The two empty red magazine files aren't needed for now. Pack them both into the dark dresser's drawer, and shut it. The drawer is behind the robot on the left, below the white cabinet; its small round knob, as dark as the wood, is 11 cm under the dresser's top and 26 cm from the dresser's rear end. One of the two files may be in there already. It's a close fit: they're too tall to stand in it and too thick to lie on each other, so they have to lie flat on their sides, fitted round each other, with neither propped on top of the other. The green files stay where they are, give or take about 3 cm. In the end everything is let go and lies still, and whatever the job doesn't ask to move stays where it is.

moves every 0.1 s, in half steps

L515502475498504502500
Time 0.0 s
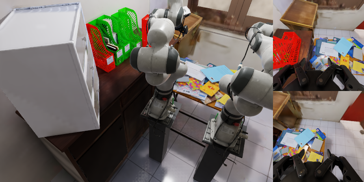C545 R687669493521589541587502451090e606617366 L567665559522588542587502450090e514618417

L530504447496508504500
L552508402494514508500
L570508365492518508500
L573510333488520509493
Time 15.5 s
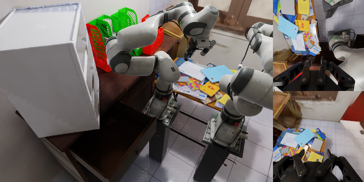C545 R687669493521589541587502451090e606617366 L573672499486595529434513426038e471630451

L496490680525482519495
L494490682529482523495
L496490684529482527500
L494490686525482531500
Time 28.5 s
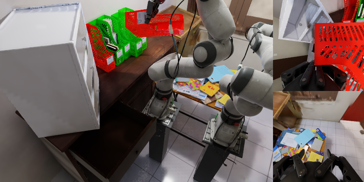C545 R687669493521589541587502451090e606617366 L507603476456576452529562572004e582619431

L539528476537380534497
L541542476535380532497
L543568468527378525497
L546590458521376519497
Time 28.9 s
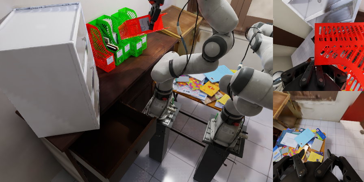C545 R687669493521589541587502451090e606617366 L513610470480581445470548582004e594619447

L545624436508374508497
L542646418494374498497
L535668393472380491497
L527682377455386484497
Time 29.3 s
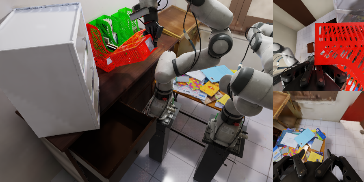C545 R687669493521589541587502451090e606617366 L519631457519579442431553550004e600621461

L514682360434396491497e500484588
L497676348418406500497e474456597
L484664353407414516497
L478652361403420528497
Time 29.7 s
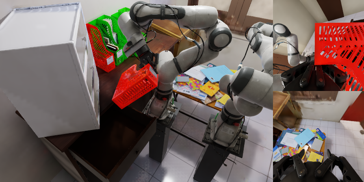C545 R687669493521589541587502451090e606617366 L520656439548560436422563501004e599618472

L477630379406428538497
L475612395412434544497
L474582419424446541497
L473560437436456537497e363416530
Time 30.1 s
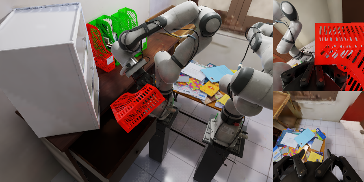C545 R687669493521589541587502451090e606617366 L518679423562544436422535449004e583604486

L476528457453474526497e401444510
L477508471467486517497
L481492481479494511497
L483484483483496511497
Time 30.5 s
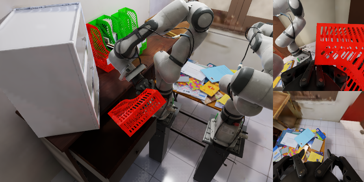C545 R687669493521589541587502451090e606617366 L517683421565540436425526439004e573598486

L483482483486498509497
L485482483486498509497
L489488487490498508497
L494494492494498504497
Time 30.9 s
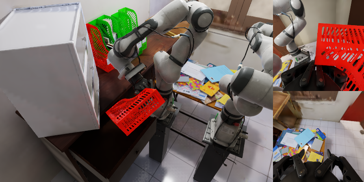C545 R687669493521589541587502451090e606617366 L515681419564540435424520437004e572598486

L496498496
hold
hold
hold
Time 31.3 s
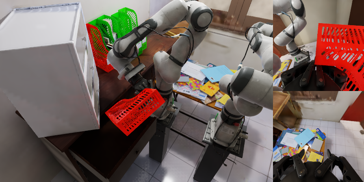C545 R687669493521589541587502451090e606617366 L515681418565539434425519437004e571598487

hold
hold
hold
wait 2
L492526504500498502497
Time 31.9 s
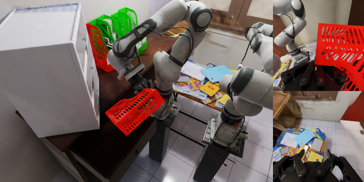C545 R687669493521589541587502451090e606617366 L515681418565539434425519437004e570597487

L484554507498494504497
L473586513502492504497
L469610519508490502497
L465620524512490503497
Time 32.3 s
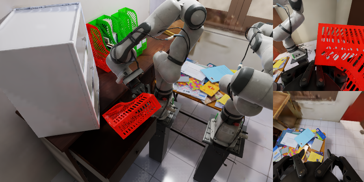C545 R687669493521589541587502451090e606617366 L510692418563542434424516437004e561594485

L461618528514490503497
L463602526514490503497
L465586526514490505497
L469574525514490507497
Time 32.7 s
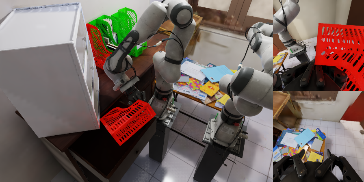C545 R687669493521589541587502451090e606617366 L504706420562547437424518438004e544590481

L471566525514490509497
L471562527514490511497
L471558527513492513497
L469556527513492515497
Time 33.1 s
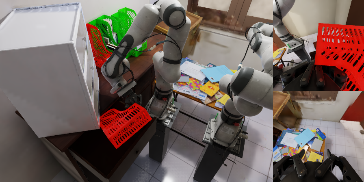C545 R687669493521589541587502451090e606617366 L498715422559554440423517439004e536589478

L467556527513492517497
L465552528513492519497
L463550528513494521497
L463550528511494521497
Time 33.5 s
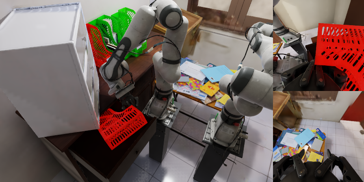C545 R687669493521589541587502451090e606617366 L491723425553562443421513440004e532589476

L461548526511494523497
L465550516515490525497
L466550506517486527497
L470552495519482529497
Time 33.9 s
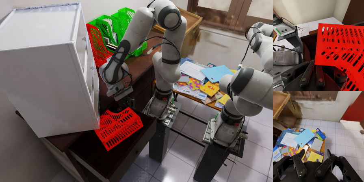C545 R687669493521589541587502451090e606617366 L484730426546573449421506439004e529590474

L471552487521480531497
L473550481521482529497
L473546479519484527497
L475542479515488523497
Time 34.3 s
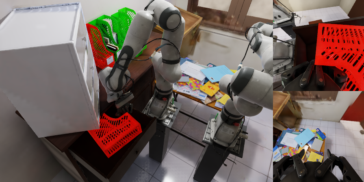C545 R687669493521589541587502451090e606617366 L479737423538584460426501432004e527590471

L477540481513490521497
L479540483511488519497
L483542487509486516497
L489542487505482514497
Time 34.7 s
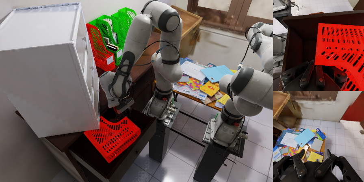C545 R687669493521589541587502451090e606617366 L476742421532589467430498428004e524590468

L494544490504480510497
L501546488504478506497
L505548486504478502497
L509548486504480500497
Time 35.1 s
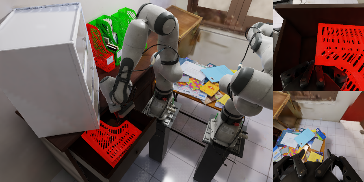C545 R687669493521589541587502451090e606617366 L476748419532591472438498422004e518592464

L511550486502480500497
L506536492502484500497
L504522496500490500497
L500510498
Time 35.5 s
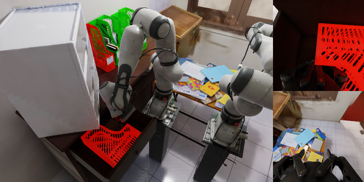C545 R687669493521589541587502451090e606617366 L477755418535591476444499417004e511595459

hold
hold
hold
L502498502
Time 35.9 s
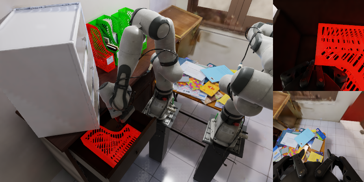C545 R687669493521589541587502451090e606617366 L477755417534591476445499417004e511595459

L502498504
L502498504
L502498506
L502498506
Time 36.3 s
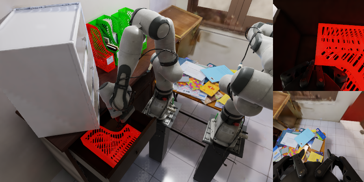C545 R687669493521589541587502451090e606617366 L477755417534591476445498417004e511595459

L504498504
L504498502
L502496500
L502496500
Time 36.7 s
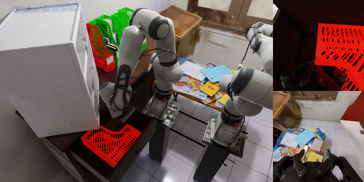C545 R687669493521589541587502451090e606617366 L477755418534591476445499417004e511595459

L500496500
hold
hold
hold
hold
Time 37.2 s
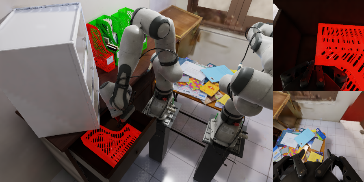C545 R687669493521589541587502451090e606617366 L477755418534591476445498417004e511595459

hold
hold
hold
L500500500500500500515
L500500500500500500515
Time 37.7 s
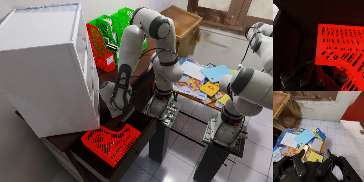C545 R687669493521589541587502451090e606617366 L477754418534591476445498417010e511595459

L500500500500500500513
hold
L504504500
L506504502
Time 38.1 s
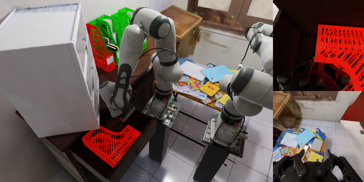C545 R687669493521589541587502451090e606617366 L476754418534591475445498417019e512595460

L504504500
L504504500
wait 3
L488484507506500504500
L475466517510502508500
L465444524517504515500
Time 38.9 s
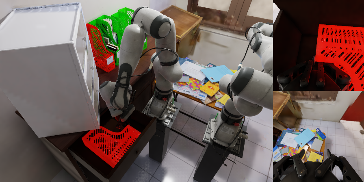C545 R687669493521589541587502451090e606617366 L476754418533591476445498416019e512594460

L461428532521506519500
L474430537523506521500
L492438542525506523500
L518458543523506521482
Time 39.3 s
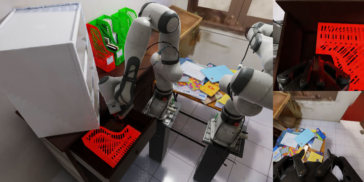C545 R687669493521589541587502451090e606617366 L471746422525596484444501417019e522591465

L536474542523506521482
L547490526521506521485
L550498512519506521500
L544502492513504517500e556498498
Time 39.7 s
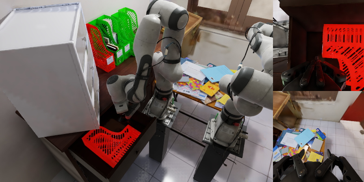C545 R687669493521589541587502451090e606617366 L478744425517598494442505419000e532590468

L539504480509504512500e540500492
L523502475506504510500
L507500474504506510500
L487498471503506512500
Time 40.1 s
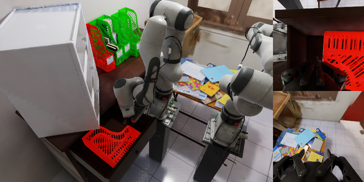C545 R687669493521589541587502451090e606617366 L483745421513599497443505418000e536590467

L471496467503506514500
L460498458505504516500
L450498450507504516500
L446502444505504514500
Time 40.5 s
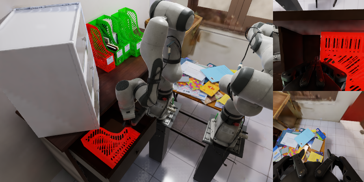C545 R687669493521589541587502451090e606617366 L480744417505600499442502419000e535590465

L445504437505504514500
L447506440503504512500
L449508440504502510500
L456508446502502508500
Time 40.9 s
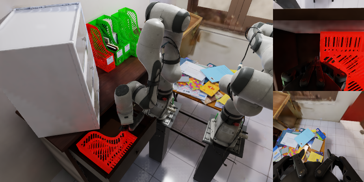C545 R687669493521589541587502451090e606617366 L475744410499600502442501419000e530590462

L460506452500504506500
L466506458
L466504460
L471504469
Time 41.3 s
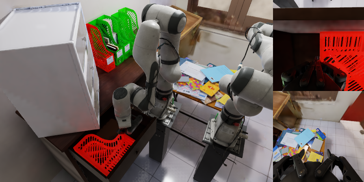C545 R687669493521589541587502451090e606617366 L472744406498600502442500419000e526591461

L477504475
L483504483
L485504485
L485502487
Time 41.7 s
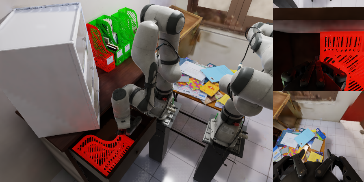C545 R687669493521589541587502451090e606617366 L471744405498600502441500419000e525591460

L485502487
L486502489
L490502492
L494502494
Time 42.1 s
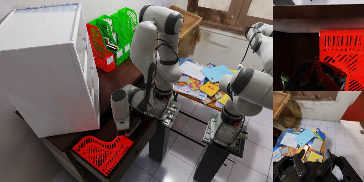C545 R687669493521589541587502451090e606617366 L469745404497600502440500420000e523592460

hold
hold
hold
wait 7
L506470506
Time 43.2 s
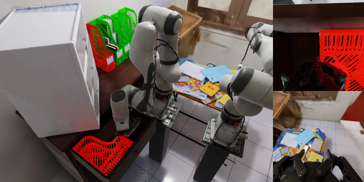C545 R687669493521589541587502451090e606617366 L469745404498600502440500420000e523592460

L511444513
L517400517
L521362521
L527336527502500502500
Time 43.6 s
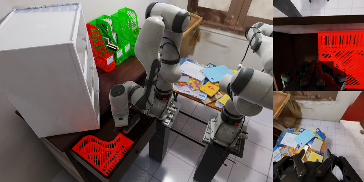C545 R687669493521589541587502451090e606617366 L468734403496600501439499421000e534590463

L535326534504504500500
L538360552512528503514
L539394564516550505500
L539428578518570509505
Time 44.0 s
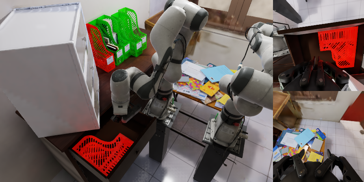C545 R687669493521589541587502451090e606617366 L469713407491599506428498431014e556592472

L536446586519580513495
L535444604517582523500
L535436618515580531500e669578522
L540424634512570539507e698612543
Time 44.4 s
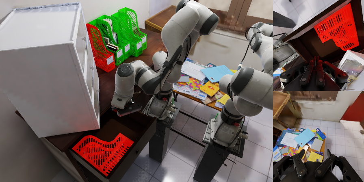C545 R687669493521589541587502451090e606617366 L471704416485597517407492464009e571598474

L546414644510562544507
L549406654506552546508
L549402662504544546500
L542402674496534536506
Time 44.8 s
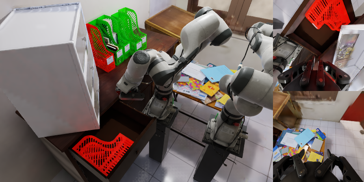C545 R687669493521589541587502451090e606617366 L475688435469591526405471487018e596615481

L538406680487528525500
L529424669472516509506
L521442655462504496500
L510464639454494490500
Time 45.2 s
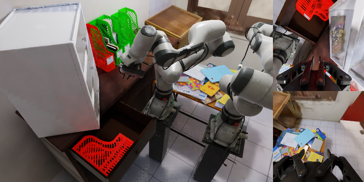C545 R687669493521589541587502451090e606617366 L475673458462591519408461503024e610636488

L504480624450490488500
L499492616446488490505
L495498612444488492505
L483498617442490495507
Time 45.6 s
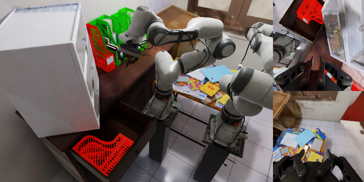C545 R687669493521589541587502451090e606617366 L472668478463593495408464513029e612640486

L468496625442492499500
L446500632450498492500
L430506637461504480500
L416514630478510465500
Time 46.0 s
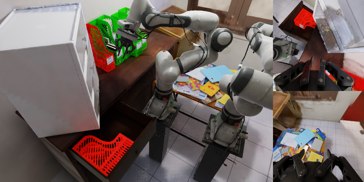C545 R687669493521589541587502451090e606617366 L466665499460588474410467527032e606631489

L406520624490516452500
L401520612501526442500
L401520606507538438500
L416518590508546444500
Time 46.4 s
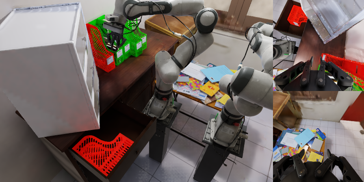C545 R687669493521589541587502451090e606617366 L453665518474595480411485544032e585608492

L435518575510548450500
L460514554508542462500
L478510537505536470500
L499508518501524478500
